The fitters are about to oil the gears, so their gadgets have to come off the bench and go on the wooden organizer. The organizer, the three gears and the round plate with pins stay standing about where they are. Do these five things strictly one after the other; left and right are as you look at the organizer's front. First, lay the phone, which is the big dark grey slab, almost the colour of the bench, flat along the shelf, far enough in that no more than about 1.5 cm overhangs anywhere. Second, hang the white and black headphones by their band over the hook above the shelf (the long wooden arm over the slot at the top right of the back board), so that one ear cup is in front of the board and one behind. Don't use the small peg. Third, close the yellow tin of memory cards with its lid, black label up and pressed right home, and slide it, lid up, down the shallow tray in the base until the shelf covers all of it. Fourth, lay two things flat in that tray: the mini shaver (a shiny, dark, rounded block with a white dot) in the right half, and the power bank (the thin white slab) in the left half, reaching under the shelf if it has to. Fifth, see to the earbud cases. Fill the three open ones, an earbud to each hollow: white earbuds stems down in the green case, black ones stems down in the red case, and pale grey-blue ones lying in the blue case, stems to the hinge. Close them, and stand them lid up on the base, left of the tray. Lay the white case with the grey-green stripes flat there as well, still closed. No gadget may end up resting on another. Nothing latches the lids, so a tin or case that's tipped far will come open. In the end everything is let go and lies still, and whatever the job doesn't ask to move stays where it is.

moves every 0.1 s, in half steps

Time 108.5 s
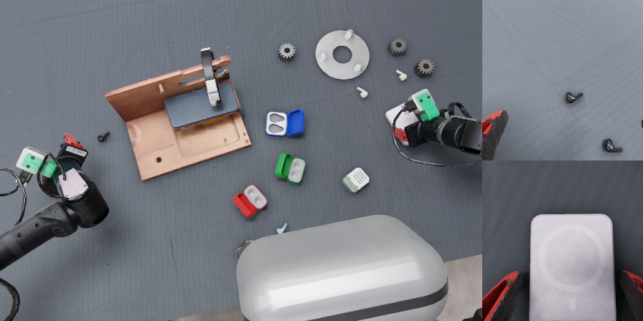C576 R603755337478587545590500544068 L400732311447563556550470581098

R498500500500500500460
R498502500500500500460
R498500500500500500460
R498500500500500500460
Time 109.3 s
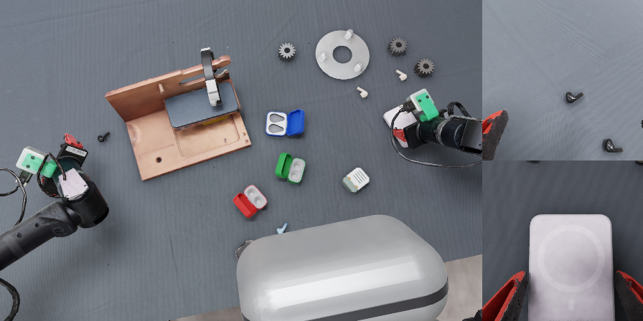C576 R600751335478588543590501545063 L400732311447563556550470581098

R452404493
R443400491
R437398490
R437398490
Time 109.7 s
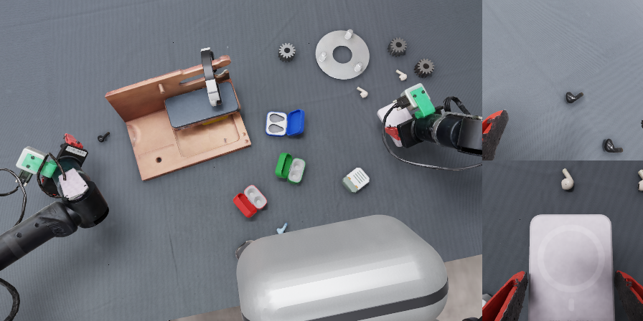C576 R590733330479588543590501543063 L400732311447563556550470581098

R455432500506496503490
R480464508506496501490
R498488508
R503492505
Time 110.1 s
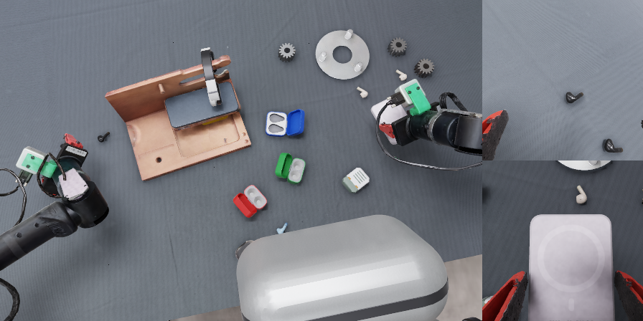C576 R585728330478587544590501545063 L400732311447563556550470581098

R501492504
R501492504
R502494502
R502496502
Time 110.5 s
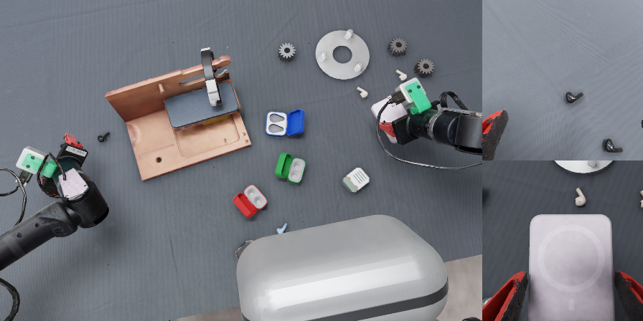C576 R585727330478587544590500544063 L400732311447563556550470581098

hold
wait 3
R494502501500498500490
R473508503498490500490
R442518505496480497490
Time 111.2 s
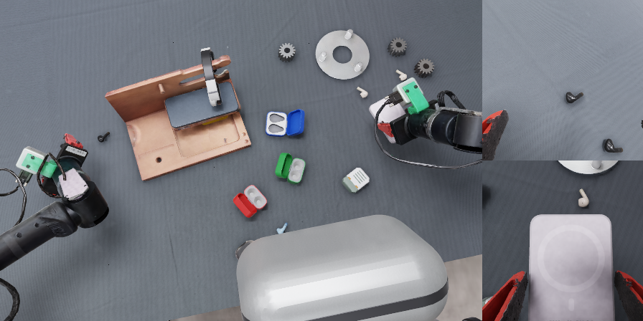C576 R583728331477587543588499548063 L400732311447563556550470581098

R405526506496470497490
R369532501494458499490
R343538492494450499490
R319540480494446501490
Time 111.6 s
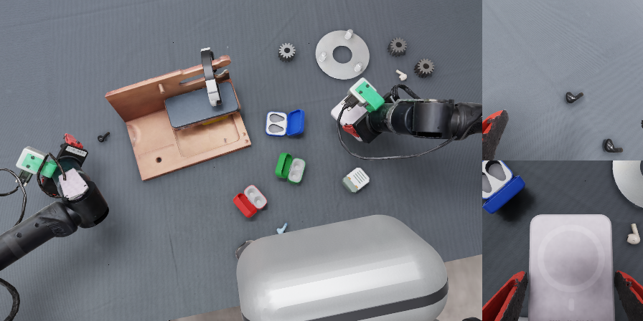C576 R565732333471589536574497567063 L400732311447563556550470581098

R298538461493440503490
R285534441493436503490
R279526423495436503490
R278520405495436505490
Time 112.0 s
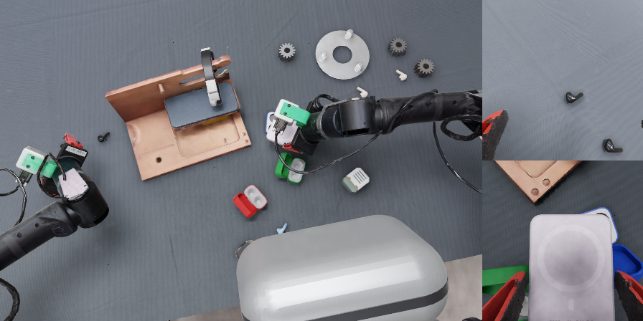C576 R525739323459590517536499593063 L400732311447563556550470581098

R287512390495438507490
R303504381497440507490
R322498376496446509490
R348492381496454509490
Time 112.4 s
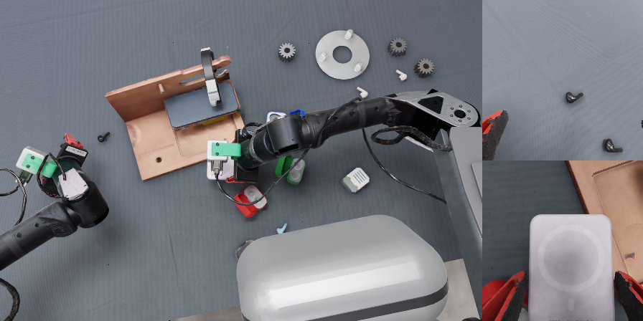C576 R491739304453588500499500600063 L400732311447563556550470581098

R376490393497462507490
R409492413497470506490
R442494440497482504490
R471498468497492504490
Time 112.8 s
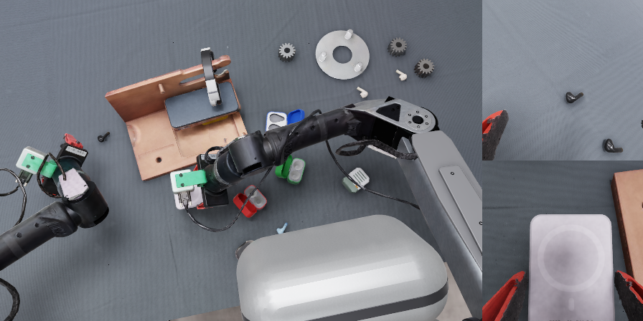C576 R476737291451587491481500598063 L400732311447563556550470581098

R490502486
R497504495
R496504497
R499504496
